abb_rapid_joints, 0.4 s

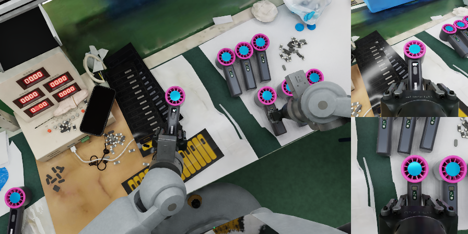R joints -27 12 -50 124 119 -29 55, 294 -299 33, 18 0 -98, -1 -100 0, 34. L joints 55 -51 29 -127 -73 40 -60, 369 6 89, 59 -31 -75, -46 -89 0, 34. Camera 173 73 1010, 22 -9 -97, -37 -93 0
T_ROB_R: MoveAbsJ [-26.6,12.4,-49.8,124.4,119.4,-29.2,54.5], vmax, fine, tool0;
T_ROB_R: g_MoveTo 33.7;
T_ROB_L: MoveAbsJ [54.8,-51.2,29.1,-127.1,-72.5,40.0,-60.5], vmax, fine, tool0;
T_ROB_L: g_MoveTo 33.7;

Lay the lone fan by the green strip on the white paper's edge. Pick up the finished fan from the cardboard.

T_ROB_R: MoveAbsJ [-26.6,12.3,-49.8,124.4,119.1,-29.6,54.2], vmax, fine, tool0;
T_ROB_R: g_MoveTo 45.0;
T_ROB_L: MoveAbsJ [54.7,-51.2,29.1,-127.1,-72.6,39.9,-60.6], vmax, fine, tool0;
T_ROB_L: g_MoveTo 20.6;
